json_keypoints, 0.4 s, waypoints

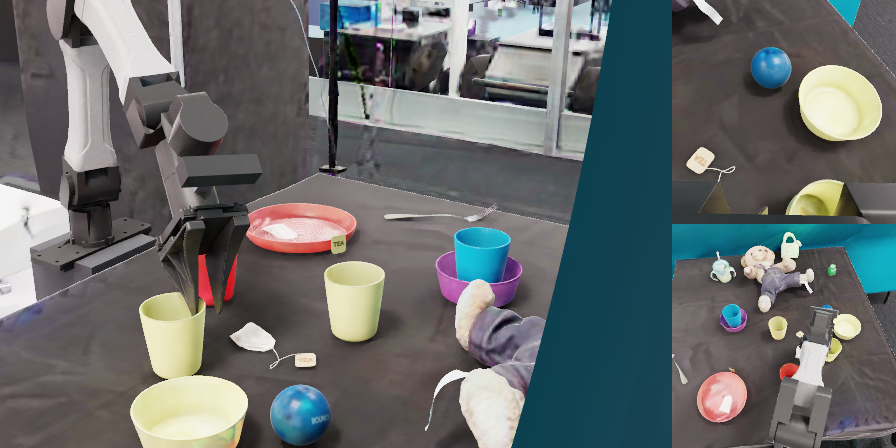R 407 -189 79, 61 -38 -69, -42 -90 12, 28. Camera 1081 -919 568, -52 77 -37, 83 56 0
{"arm": {"points": [333.5, -143.1, 162.1, 416.8, -167.2, 75.8, 396.7, -210.4, 81.8]}}

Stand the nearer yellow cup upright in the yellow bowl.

{"arm": {"points": [329.3, -144.2, 153.5, 413.1, -167.8, 67.6, 393.1, -210.8, 73.1]}}
